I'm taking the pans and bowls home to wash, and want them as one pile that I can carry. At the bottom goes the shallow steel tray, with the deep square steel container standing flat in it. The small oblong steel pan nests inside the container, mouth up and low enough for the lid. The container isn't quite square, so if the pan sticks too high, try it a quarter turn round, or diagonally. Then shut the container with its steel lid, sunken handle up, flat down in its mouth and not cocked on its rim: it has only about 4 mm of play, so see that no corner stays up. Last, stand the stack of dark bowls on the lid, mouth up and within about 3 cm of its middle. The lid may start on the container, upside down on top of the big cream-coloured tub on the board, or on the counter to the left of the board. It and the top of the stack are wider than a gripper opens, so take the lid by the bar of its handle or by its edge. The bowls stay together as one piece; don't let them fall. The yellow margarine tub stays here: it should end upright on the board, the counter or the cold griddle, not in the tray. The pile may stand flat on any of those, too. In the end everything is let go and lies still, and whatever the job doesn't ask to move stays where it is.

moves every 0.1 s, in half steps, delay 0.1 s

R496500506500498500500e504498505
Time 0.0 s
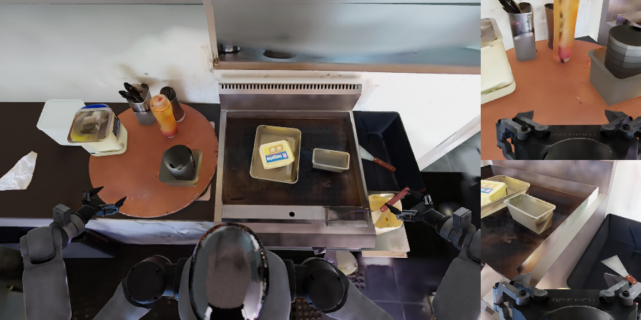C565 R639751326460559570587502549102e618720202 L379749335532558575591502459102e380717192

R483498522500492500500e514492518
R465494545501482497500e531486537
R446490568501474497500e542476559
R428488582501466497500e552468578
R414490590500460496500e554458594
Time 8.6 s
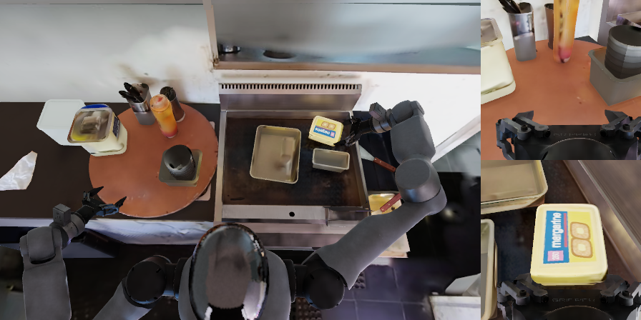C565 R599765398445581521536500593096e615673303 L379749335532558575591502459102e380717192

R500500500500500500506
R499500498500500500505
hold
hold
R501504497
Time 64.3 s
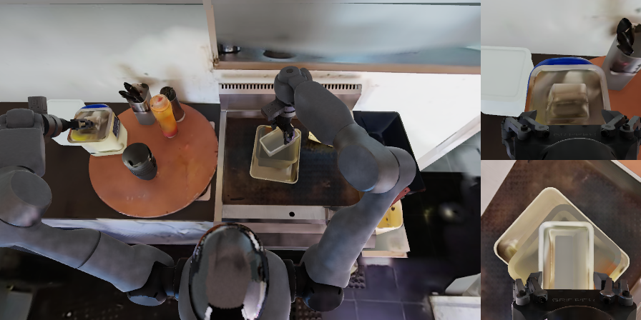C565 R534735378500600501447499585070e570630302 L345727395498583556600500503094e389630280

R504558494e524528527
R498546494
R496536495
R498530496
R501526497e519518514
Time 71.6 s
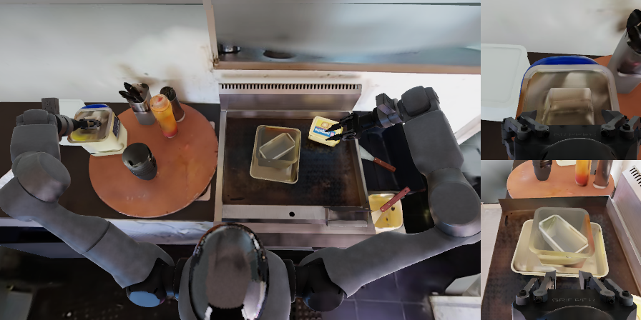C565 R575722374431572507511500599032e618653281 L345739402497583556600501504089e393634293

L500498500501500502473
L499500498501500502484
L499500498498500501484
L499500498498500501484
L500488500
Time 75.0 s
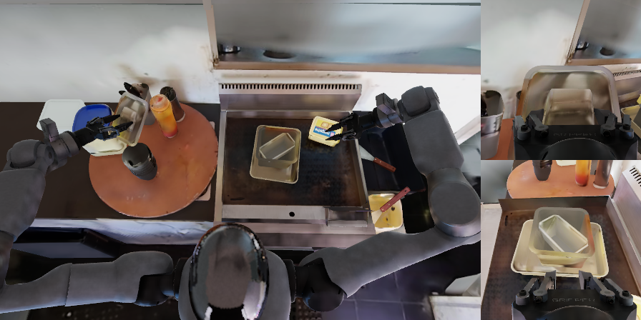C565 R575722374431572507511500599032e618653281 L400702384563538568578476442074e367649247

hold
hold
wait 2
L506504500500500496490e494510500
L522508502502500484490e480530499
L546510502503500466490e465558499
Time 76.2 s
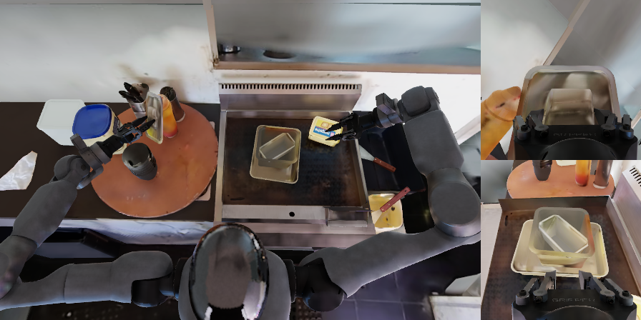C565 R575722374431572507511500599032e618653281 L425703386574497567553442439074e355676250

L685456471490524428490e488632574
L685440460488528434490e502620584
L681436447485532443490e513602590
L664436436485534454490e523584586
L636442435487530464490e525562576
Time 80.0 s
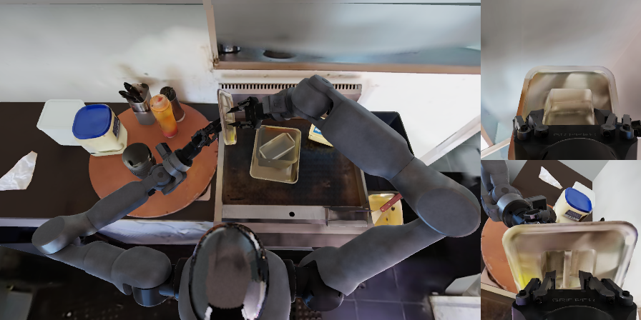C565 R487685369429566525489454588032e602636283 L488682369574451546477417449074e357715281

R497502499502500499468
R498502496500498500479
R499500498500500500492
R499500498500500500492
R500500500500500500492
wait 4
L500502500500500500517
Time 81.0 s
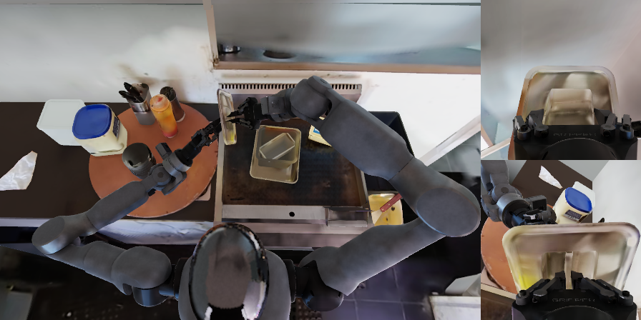C565 R487685369429566526489453588009e602636283 L488682369574451546476417449074e357715281

L500502500500500500517
L500502500500500500514
L500502500498500501505
hold
hold
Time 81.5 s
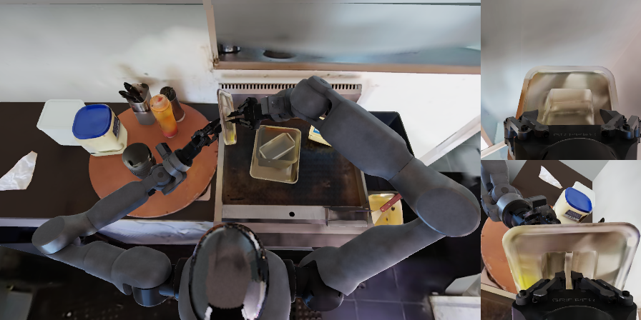C565 R487685369429566526489454588009e602636283 L488682369574451546476417450090e357715280

hold
L491506495
L485510491
L483512490
L485514489
L487512490
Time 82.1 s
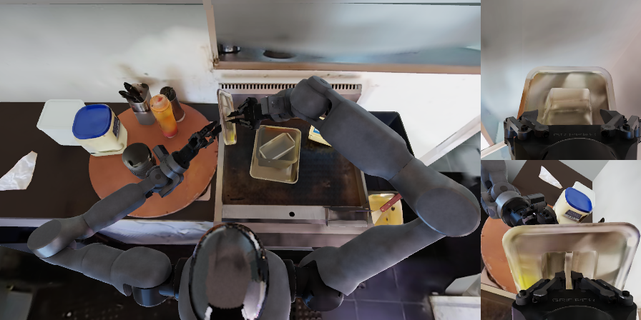C565 R487685369429566526489454588009e602636283 L485684367574451546477417450090e356713278

L489510489
L492508492
L493508494500500500512
L491508495500500500512
L491508493500500500509
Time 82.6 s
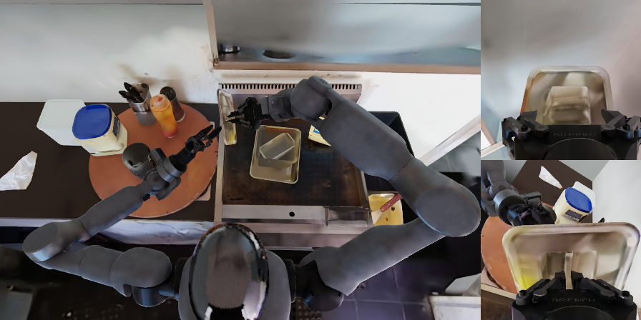C565 R487685369429566526489454588009e602636283 L482686365574451546477417450096e355711275

L492506492
L493506494
L493506494
L493508494
L493508494
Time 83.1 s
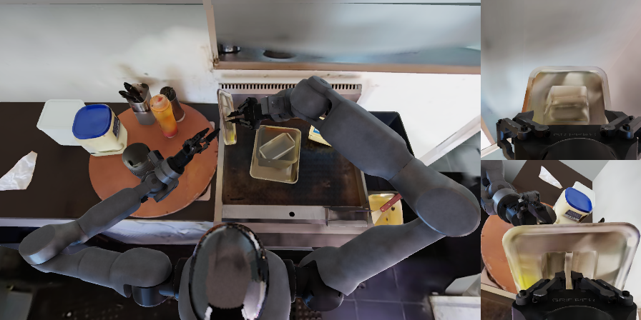C565 R487685369429566526489454588009e602636283 L480687364574451546477417449101e354709272

L493506494
L493506494
L493506494
L494506496
L494506496
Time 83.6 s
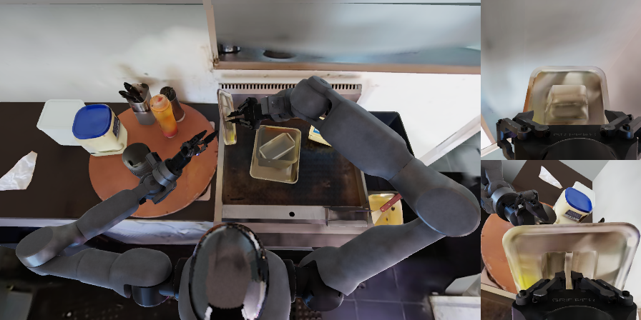C565 R487685369429566526489454588009e602636283 L478688363574451546477417449101e354708271

L496506495
L497504497
hold
hold
hold
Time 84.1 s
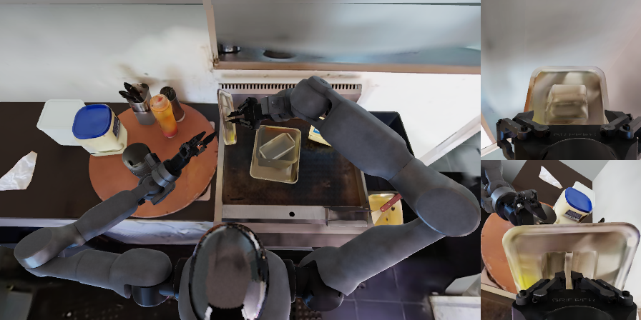C565 R487685369429566526489454588009e602636283 L477689363574451546477417449101e353706269

L494514500502498504500e497492493
L472546505504490516500e494474474
L437586511509482533500e489448448
L404624507510476546500e489424427
L373646496510472556500e496410411
L350658471509474563500e507398402
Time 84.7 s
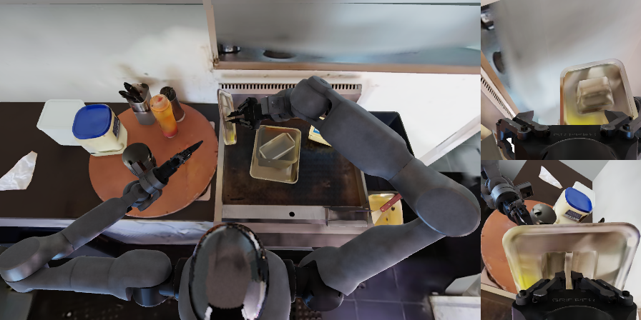C565 R487685369429566526489454588009e602636283 L463709362579468553506419442101e352695258

L334658445505478565500e521394400
L329646421501484565500e531398403
L338624402496488558500e541408410
L358598398494490548500e542424424
L394570412493494535500e537444443
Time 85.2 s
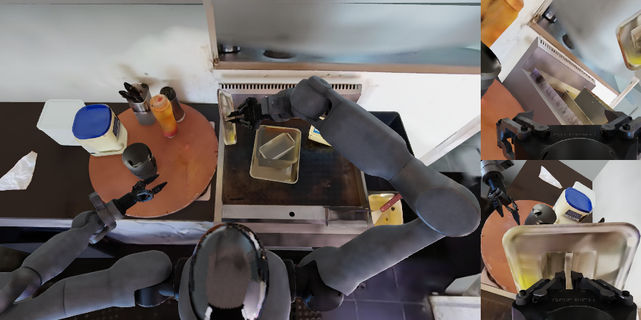C565 R487685369429566526489454588009e602636283 L423745342577512563555438444101e358671234

L436538444496496521500e524466469
L473512481499498509500e510486487
L494502496
hold
hold
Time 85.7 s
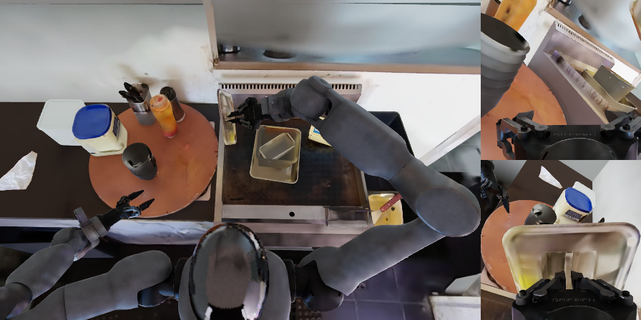C565 R487685369429566526489454588009e602636283 L412752332573524564564445447101e362664228

hold
L484514509503500507500e495510504
L443552530514500524500e480534515
L397590555527502543500e465564532
L368608574531504554500e462580544
L364600584534506555500e467580551
L385576578531506548500e475566549
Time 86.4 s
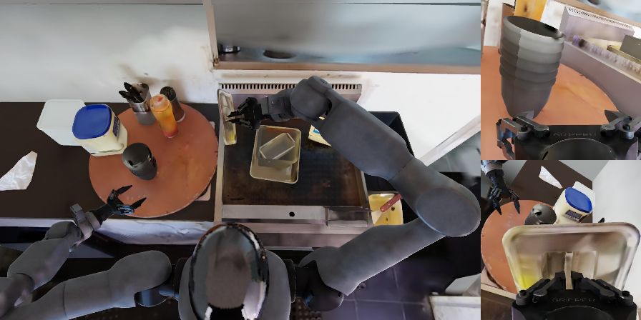C565 R487685369429566526489454588009e602636283 L393771343567534566574479436101e357675234

L424544553519504531500e486540534
L466516523507500512500e495516513
L490504508
hold
hold
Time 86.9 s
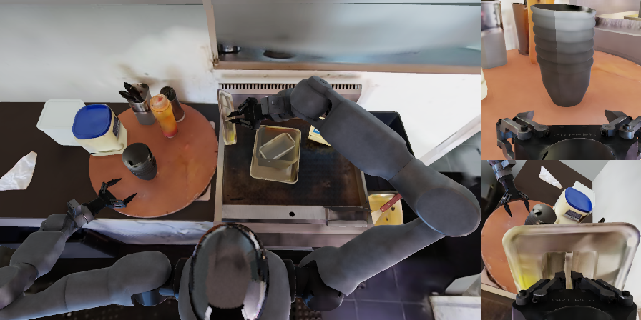C565 R487685369429566526489454588009e602636283 L380779352562538569574501433101e354684240

hold
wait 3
R501506502501500497492e498500501
R507522506505498491492e494494500
R514546512512496482492e486488502
R521568515518492471492e477482501
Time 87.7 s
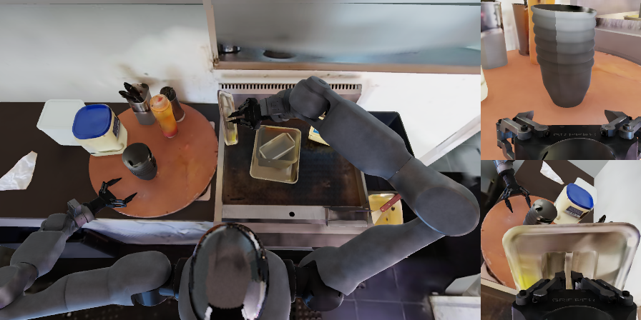C565 R488688370432568527486451586009e600635284 L380779352562538569574501433101e354684240

R528582515521488463492e468476502
R537590517524486458492e461472501
R549596519526482453492e457470501
R559594517524478449492e452470500
R566590514524476447492e449470497
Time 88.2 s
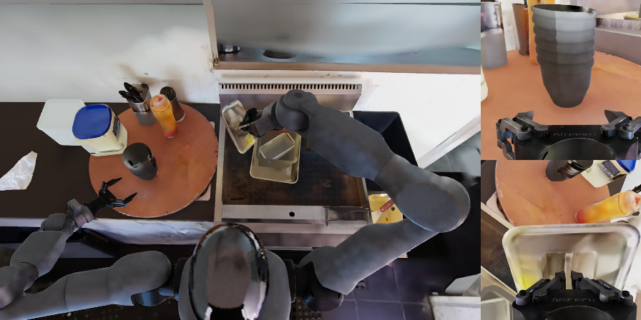C565 R499710376456582537456445570009e592629284 L380779352562538569574501433101e354684240

R573582513523472445492e446470496
R577576507520468444492e446470494
R578566505516468446492e446472494
R578558500513470447492e447476492
R576548496510470450492e449478493
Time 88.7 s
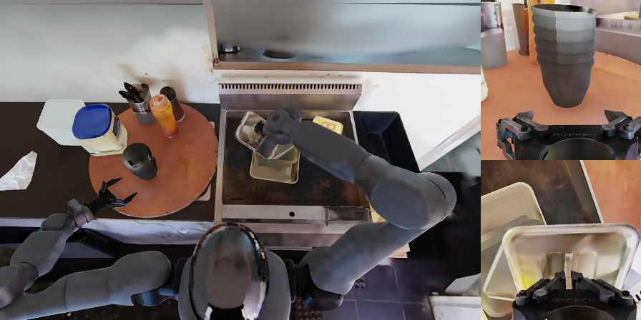C565 R518729380487588546416466543009e579622283 L380779352562538569574501433101e354684240

R571538494506472456492e455482491
R564528493504476462492e459484491
R553520493501480467492e466488492
R540514492501486476492e476492495
R523508497501492487492e485496495
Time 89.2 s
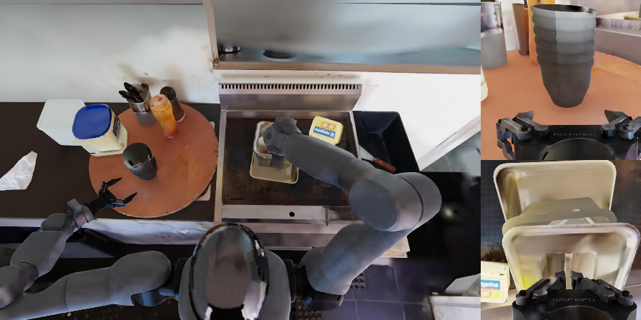C565 R534737379508587549402497521009e569618282 L380779352562538569574501433101e354684240

R510504498e495498498
hold
hold
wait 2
R500510500
R498520501
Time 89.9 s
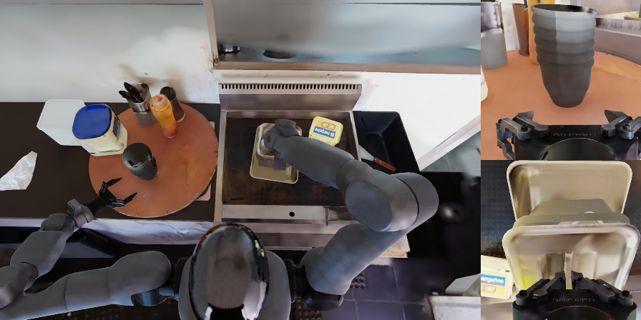C565 R536738379510586550402501518009e568618282 L380779352562538569574501433101e354684240

R499524498e536522529
R499520498e547526530
R494516496
R495514498
R497512499e525516518
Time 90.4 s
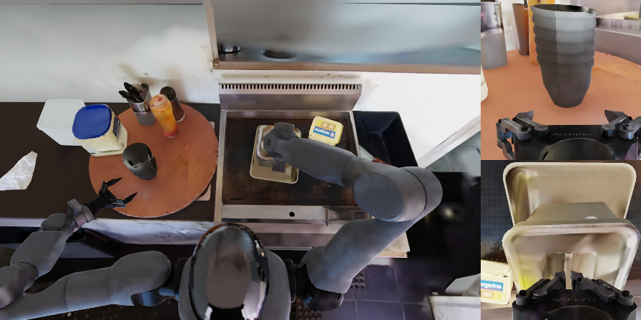C565 R536742378510586550402501518009e573622286 L380779352562538569574501433101e354684240

R497512499e530520520
R497514497
R497512499
R498506501
Re509508507
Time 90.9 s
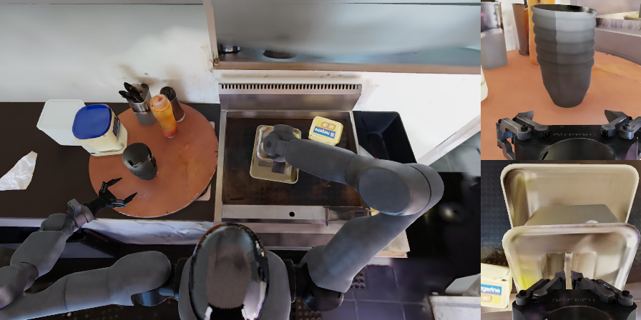C565 R536745378510586550402501518009e577624289 L380779352562538569574501433101e354684240

Re509506505
hold
hold
hold
R500500500501502502524
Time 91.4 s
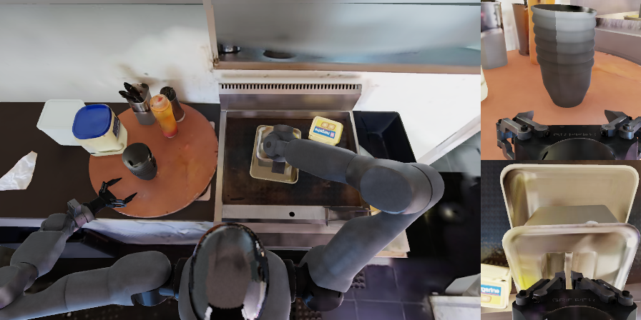C565 R536745378510586550402501518009e577625290 L380779352562538569574501433101e354684240

R500500500500502500524
R499502498500500500519
R499502498500500500505
hold
hold
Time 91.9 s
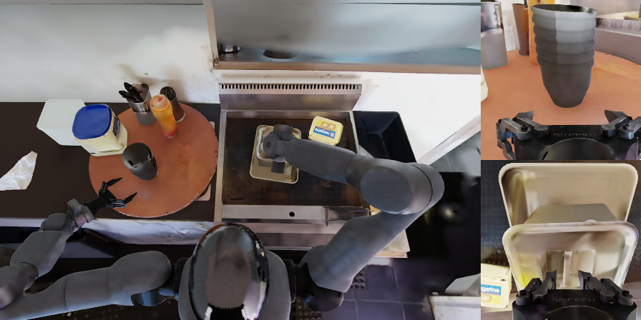C565 R536745379510586550402501519031e578625289 L380779352562538569574501433101e354684240

hold
R502484499
R500466500
R499452503
R500448504
R500466504e516500487
R499484507e513504499
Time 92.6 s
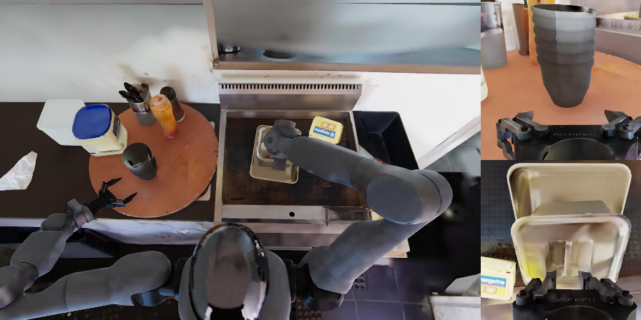C565 R536737378510586549402501519031e579623285 L380779352562538569574501433101e354684240

R499498503
hold
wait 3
R509494507e503498492
R538482519504498505500e512494471
R579466528506498510500e526490444
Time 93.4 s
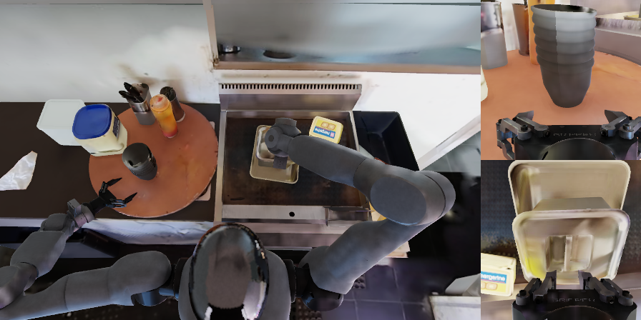C565 R537735379509586550402500518031e581623283 L380779352562538569574501433101e354684240

R616456524505502513500e538490419
R636452509503504518500e542494409
R639456486501504523500e545500399
R630466464500504526500e544506402
R608478451498506527500e538512413
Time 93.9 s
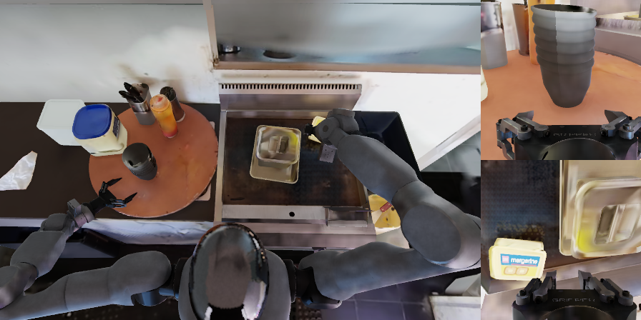C565 R565726380494585552403483516031e590622264 L380779352562538569574501433101e354684240

R582488451497506523500e529514434
R549494467498504516500e518510460
R521496487499502507500e506504484
R506498498
hold
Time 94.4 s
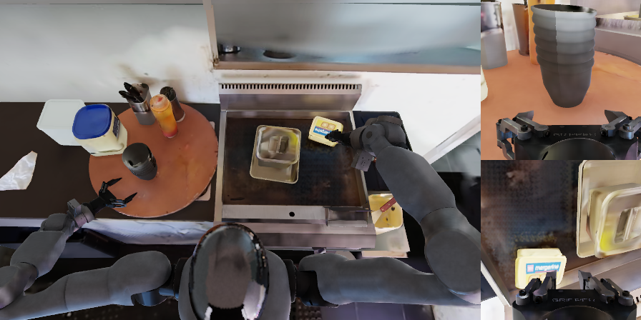C565 R579724372483585550406470519031e596624251 L380779352562538569574501433101e354684240

hold
hold
L520506522e497514508
L563518574499500498500e490542532
L607520612e486560556
L599508593502502499500e491546551
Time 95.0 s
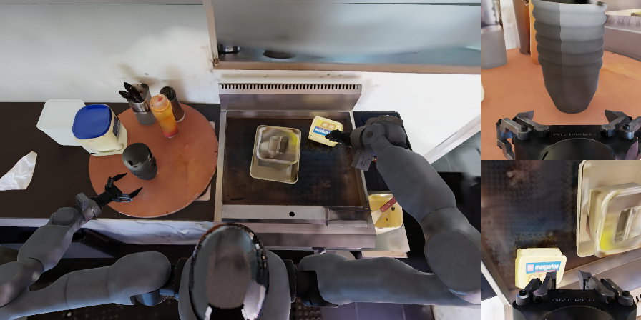C565 R579724372483585550406470519031e596624251 L387782362561538569575501434101e353688243

L547498539e498518522
L508500503
L498502496
hold
hold
L499500498500500500460
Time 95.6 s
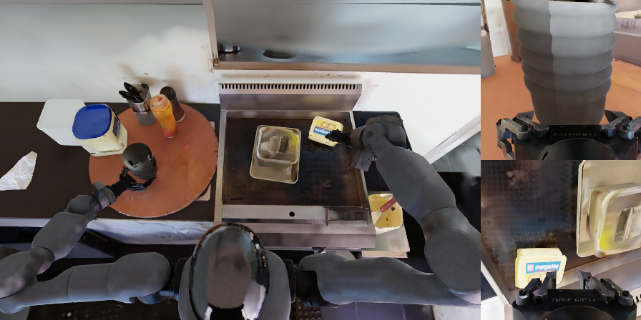C565 R579724372483585550406470519031e596624251 L396782370561538569574501433101e352693249

L499500498500500500460
L502502499500502500460
L502500499500502500460
L502500499500500500460
hold
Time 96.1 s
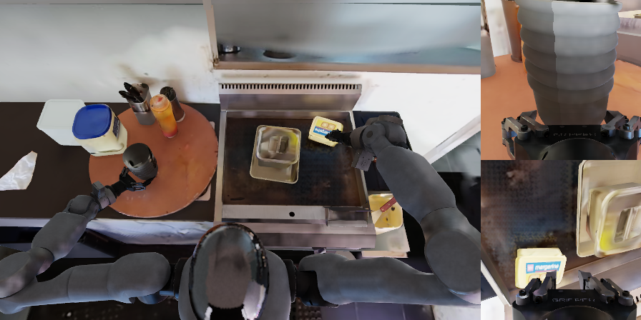C565 R579724372483585550406470519031e596624251 L396782370562538569574501433093e352693249

hold
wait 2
L514492507499504498490e500504504
L551470524498512496490e498512516
L601432545500524494490e498520531
L641386558504532494490e499522544
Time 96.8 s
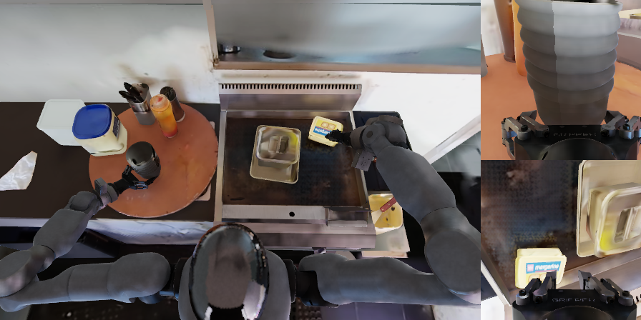C565 R579724372483585550406470519031e596624251 L406779373568540562568497427093e352695253

L656350559508536494490e500520552
L656336537507540497490e501514556
L641336515507538501490e503506555
L616346502509532505490e505498548
L586376493507526506490e505492539
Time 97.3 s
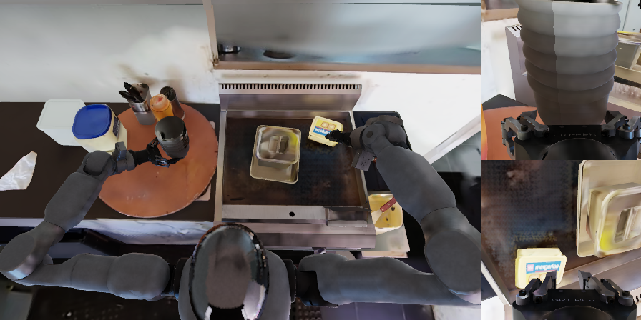C565 R579724372483585550406470519031e596624251 L439748379583539540544498410093e352698264

L551422492503516503490e504490524
L517464499e500496506
L503486503
L502488504
L502486504
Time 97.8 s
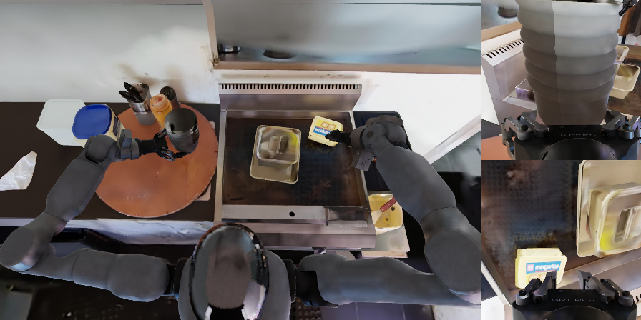C565 R579724372483585550406470519031e596624251 L448736378585541532535500406093e353697269

L502486504
L502486504
L501490502
L501492502
L499494503
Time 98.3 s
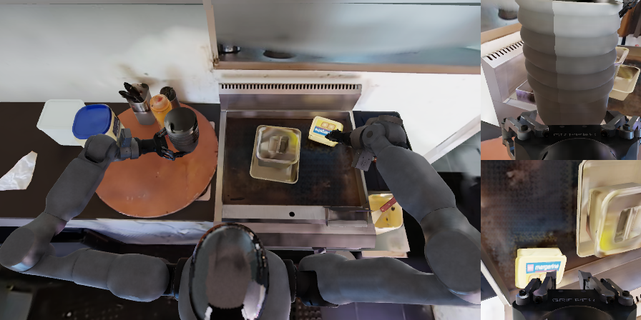C565 R579724372483585550406470519031e596624251 L448735378586541532535501406093e353697269

L499496503
hold
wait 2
L513496505e500498506
L550490516503504497490e506494536
L605484524504510494490e518488575
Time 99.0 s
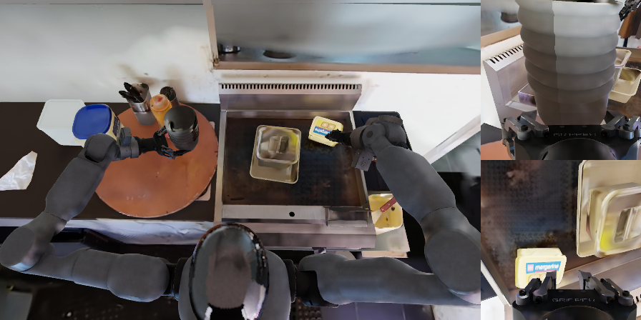C565 R579724372483585550406470519031e596624251 L450733380586540533535502406093e354696272

L651480526503516492490e532478608
L682476522501518493490e549468629
L702480512500518496490e568458638
L710488500499516498490e584450636
L706500484498514501490e600444627
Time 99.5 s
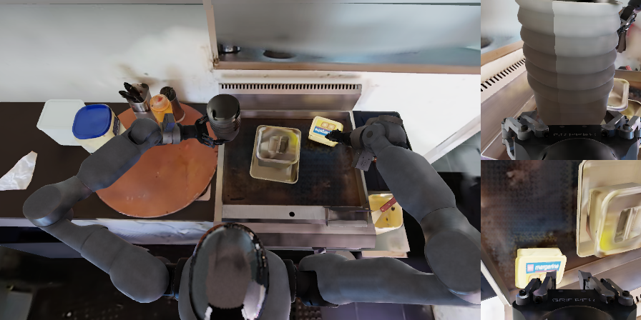C565 R579724372483585550406470519031e596624251 L493727386592533523523501403093e365689300

L690512473500512504490e609442611
L666520466499510507490e608446589
L633524466499508509490e599454567
L595524474501506508490e577464546
L553518487e547478526
